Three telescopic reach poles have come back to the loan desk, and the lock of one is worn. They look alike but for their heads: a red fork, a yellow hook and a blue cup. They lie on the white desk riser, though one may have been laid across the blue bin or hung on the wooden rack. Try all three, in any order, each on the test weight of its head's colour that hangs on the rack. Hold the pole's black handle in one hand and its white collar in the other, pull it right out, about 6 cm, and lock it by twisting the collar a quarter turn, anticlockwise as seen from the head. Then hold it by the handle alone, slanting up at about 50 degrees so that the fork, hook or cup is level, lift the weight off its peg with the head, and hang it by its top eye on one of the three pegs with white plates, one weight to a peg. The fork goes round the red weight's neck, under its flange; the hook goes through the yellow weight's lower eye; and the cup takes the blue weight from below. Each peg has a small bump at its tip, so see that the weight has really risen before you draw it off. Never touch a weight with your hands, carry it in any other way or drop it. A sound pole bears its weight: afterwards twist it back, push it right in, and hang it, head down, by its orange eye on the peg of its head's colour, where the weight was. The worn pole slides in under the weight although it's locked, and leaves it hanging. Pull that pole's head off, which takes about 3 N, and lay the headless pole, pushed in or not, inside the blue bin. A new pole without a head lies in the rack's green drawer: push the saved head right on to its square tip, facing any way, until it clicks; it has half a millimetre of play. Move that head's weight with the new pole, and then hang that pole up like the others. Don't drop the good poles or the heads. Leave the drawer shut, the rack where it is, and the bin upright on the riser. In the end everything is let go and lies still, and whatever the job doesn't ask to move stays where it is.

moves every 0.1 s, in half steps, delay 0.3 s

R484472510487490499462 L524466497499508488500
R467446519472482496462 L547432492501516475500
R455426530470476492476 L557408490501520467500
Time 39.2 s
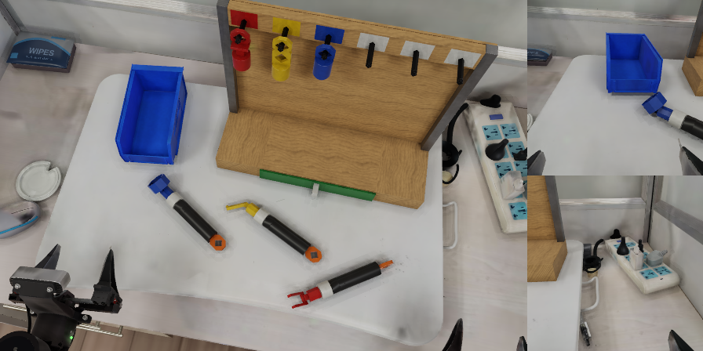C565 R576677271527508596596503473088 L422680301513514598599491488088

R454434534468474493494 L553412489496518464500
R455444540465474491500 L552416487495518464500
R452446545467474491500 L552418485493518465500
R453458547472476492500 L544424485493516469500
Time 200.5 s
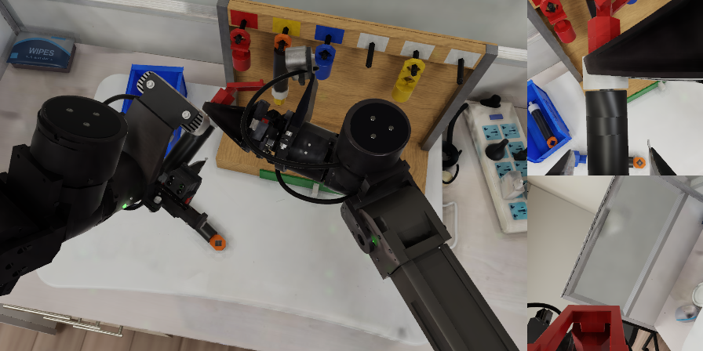C565 R476614324411502545520591536026 L470620315543566561577508437049

L503498505502498500460
L501496506502498500464
L501496506502500500476
L501498504502500500476
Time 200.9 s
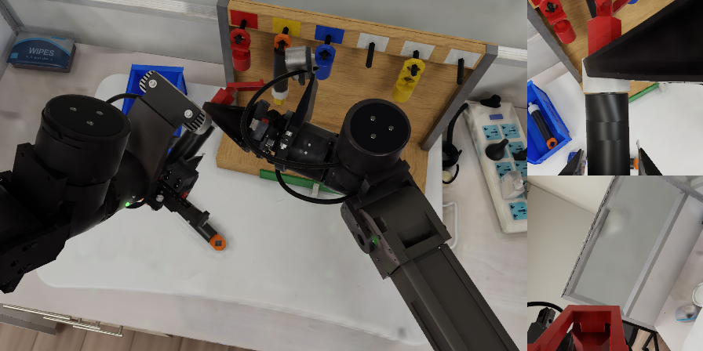C565 R476614324411502545520591536026 L470621315543566562577508437035

L501498504500500500476
L501496504
hold
R497502497
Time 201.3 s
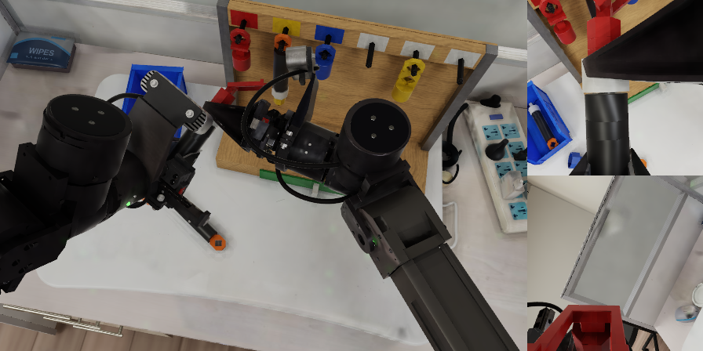C565 R476614325411502545520591536026 L471621316543566562577509437024

R497502497
hold
hold
hold
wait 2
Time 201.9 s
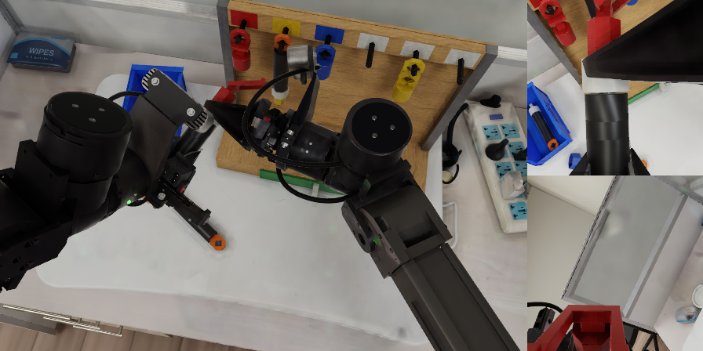C565 R476613325411502545520591536026 L471621316543566561577509437024

R515492513
R531482530
R544476542
R548476545 L499506496
R533486530 L497506497
R530488524 L497506497
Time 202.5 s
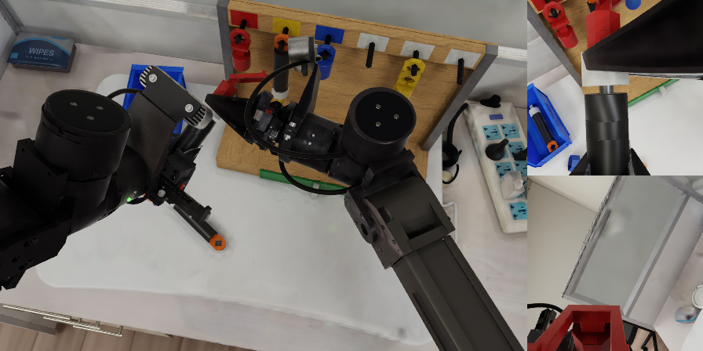C565 R477612326410502544520591537026 L471620317543565562578508437024

R531486528 L496504499
R530484526 L498502498
R527488521 L498502498
R519494512 L497504497
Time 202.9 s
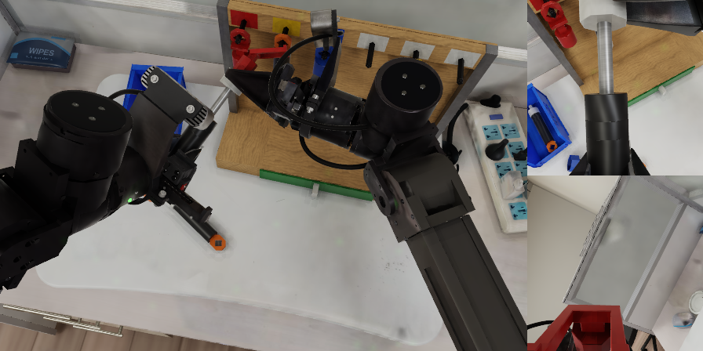C565 R483608333410502544520591537026 L471620316543565562577508437024

R513498505 L500502498
R511494502508498509490 L500502498492506490490
R512488499515494515490 L500500498481512479490
R513488501518490519490 L505496497478516474490
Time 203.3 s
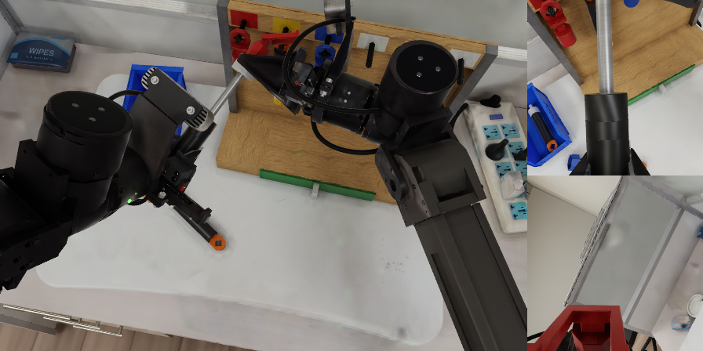C565 R486607336410502544520591536026 L471620316543566562577508437024

R511490502520490518490 L509494496480516472490
R511494502515494513490 L510494498485512479490
R511494504515492513490 L508494498485512477490
R511496506516492517490 L506496499480514474490
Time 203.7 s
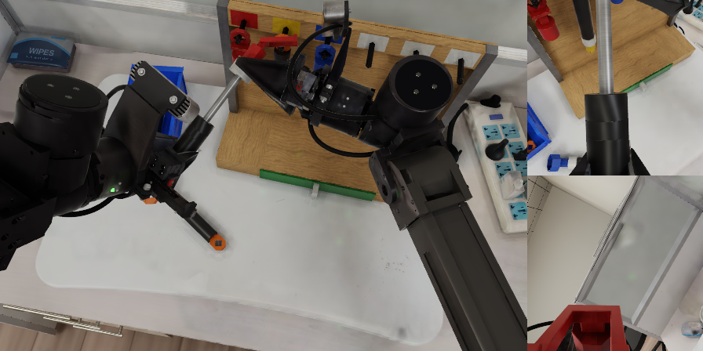C565 R485607335408492539510590543026 L471621316555567551573493432024

R511496504518490519490 L508496498477518470490
R513496501519490521490 L508494498475518469490
R514490499521490520490 L507492496475518469490
R514484499521490520490 L507490496475516469490
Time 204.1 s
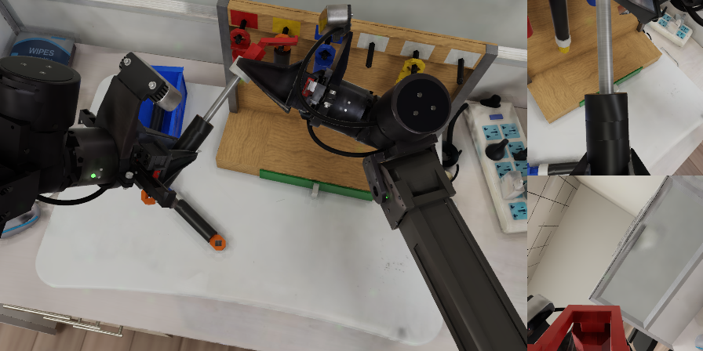C565 R485607335408479532499586552026 L471621315568563538565474428024

R512486499521490520490 L505490497477516468490
R514488499521490520490 L505490497475518469490
R512492499519490521490 L505492497475518469490
R511494502517490521490 L503492497473518469490
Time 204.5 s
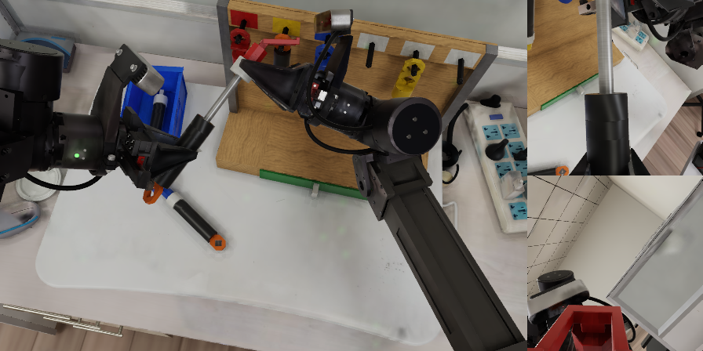C565 R485607335409465522484578560026 L471621315582554521550452428024

R510492500511494514490 L503490495483510479490
R510494500506500507490 L503492495491504488490
R510490500 L503490495496502493490
R511490502 L502490498497500495490
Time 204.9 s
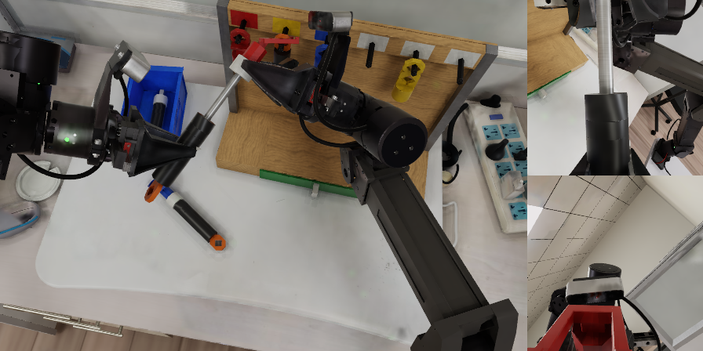C565 R485606335412453512472569566026 L472621315590542506534436431024

R511492504 L502490498
R511492504 L502490500
R511492504 L502490500
R509494504 L502492500
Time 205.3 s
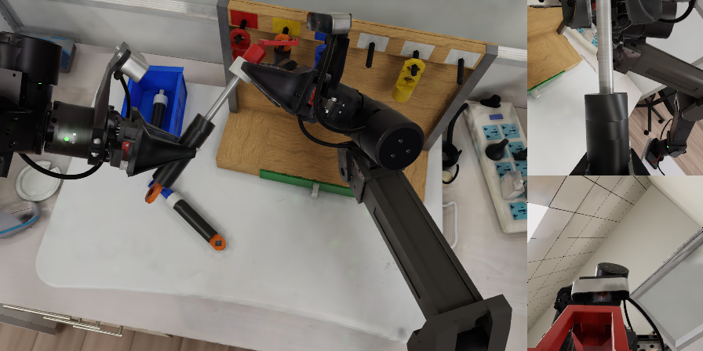C565 R485607335413451510470568567026 L472621315592540504532433433024

R507494503 L500494500
R505496503 L500496500
R505496503 L500496498
R504496501
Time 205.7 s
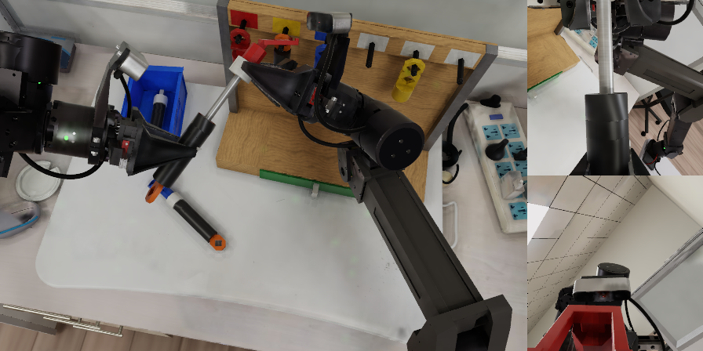C565 R485606335413451510469568567026 L472620315592539503531432433024

R504498501
R502498502
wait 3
R502500502500500500523
R502500502500500500523
R502500502498500500519
R492504502492496500500 L504500499504504501490
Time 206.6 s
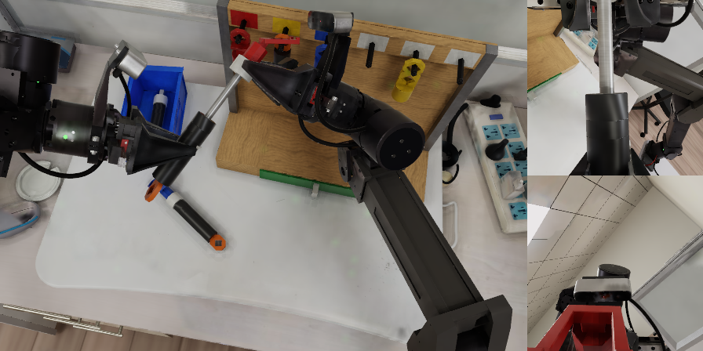C565 R485606335414451510469567568028 L472620315593538503530431434024

R487506499494494499500 L504500499506504501490
R492504500494496499500 L504504501
R496506501 L503506503
R520520498497498497500 L501506504
